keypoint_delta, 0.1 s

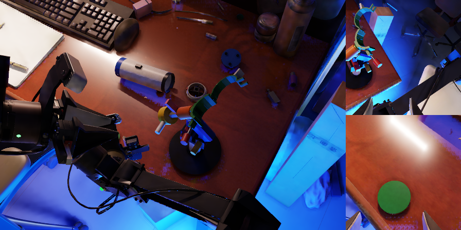R -174 839 384, -19 64 75, 97 0 24, 59. L -116 505 256, 86 49 17, 39 -40 -83, 35. Camera 879, -3 88 48, 100 3 0

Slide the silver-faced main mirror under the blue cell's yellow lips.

R498503502497500500506501502 L499500500499503505502500497
